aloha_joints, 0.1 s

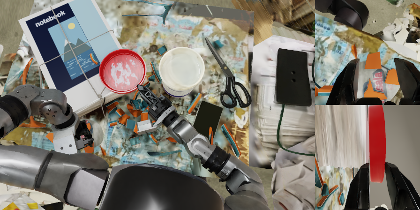R joints -31 -18 64 -3 -60 10 -7, 247 118 100, 53 85 -2, 2 1 100, 18. L joints -25 112 -57 -14 1 -61 -54, 53 230 76, -45 -25 -86, -50 87 1, 42. Camera 63 20 704, 24 6 -97, 26 -97 0
[-0.431, 1.958, -1.003, -0.238, 0.015, -1.070, -0.946, 0.52, -0.538, -0.320, 1.122, -0.044, -1.040, 0.181, -0.128, 0.22]

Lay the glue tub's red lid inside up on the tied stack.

[-0.431, 1.958, -1.003, -0.238, 0.015, -1.070, -0.946, 0.52, -0.533, -0.321, 1.123, -0.051, -1.052, 0.181, -0.127, 0.00]
